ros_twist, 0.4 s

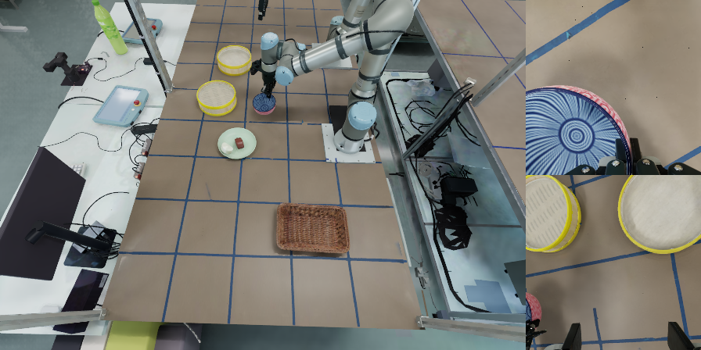R 475 -182 334, 15 24 -96, -16 -95 -27, 76. L 421 132 101, -3 -3 -100, -50 -86 4, 8. Camera 447 1126 1014, 0 -48 -88, -100 -3 2

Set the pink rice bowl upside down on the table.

right_twist: {linear: {x: -0.100, y: 0.130, z: -0.075}, angular: {x: 1.01, y: -0.31, z: -0.30}}
right_gripper: {position: 0.076}
left_twist: {linear: {x: 0.008, y: -0.069, z: 0.120}, angular: {x: -0.89, y: 0.55, z: -0.02}}
left_gripper: {position: 0.000}
